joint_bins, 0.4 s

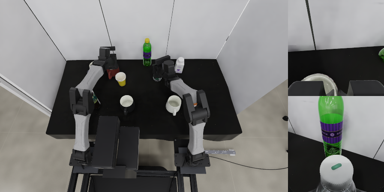R joints 16 122 86 12 -9 -3, 567 -119 81, 83 39 -40, 42 -91 -1, 58. L joints -10 138 124 -26 4 -8, 612 171 80, 74 -21 -64, -14 -98 16, 7. Camera -95 -45 934, 48 2 -88, 1 -100 -2

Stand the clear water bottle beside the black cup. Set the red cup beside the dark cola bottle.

128 127 127 128 129 128 59 128 126 126 130 128 128 1
